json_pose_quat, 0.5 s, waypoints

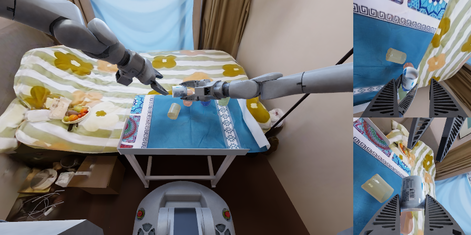R 644 3 142, 52 72 -45, 60 6 79, 63. L 605 98 213, 44 -45 -77, 89 30 33, 86. Base. Head 0 51. Camera 47 25 631, 65 1 -76, 1 -100 -1
{"right": {"position": [0.644, 0.003, 0.142], "rotation": [0.039, 0.445, 0.726, 0.523], "gripper": 0.063}, "left": {"position": [0.605, 0.098, 0.213], "rotation": [0.333, 0.590, 0.734, -0.040], "gripper": 0.086}, "base": [0.000, 0.000, 0.000], "head": [0.000, 0.885]}

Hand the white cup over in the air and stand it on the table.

{"right": {"position": [0.648, 0.009, 0.142], "rotation": [0.053, 0.404, 0.743, 0.530], "gripper": 0.059}, "left": {"position": [0.607, 0.096, 0.207], "gripper": 0.088}, "head": [0.000, 0.879]}
